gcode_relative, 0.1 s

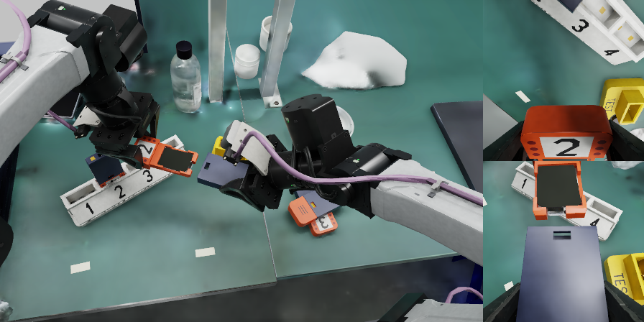R 286 -77 164, 35 68 -64, 89 -45 1, 53. L 353 68 167, -10 -23 -97, 91 -41 0, 53. Camera -1 -1 707, 49 -15 -86, -16 -98 8

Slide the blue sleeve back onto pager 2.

T1 G91 G1 X0.3 Y0.5 Z0.1 A0.0 B0.0 C0.0 S11.1
T2 G91 G1 X0.2 Y-0.5 Z1.2 A-0.1 B-0.1 C0.1 S11.8
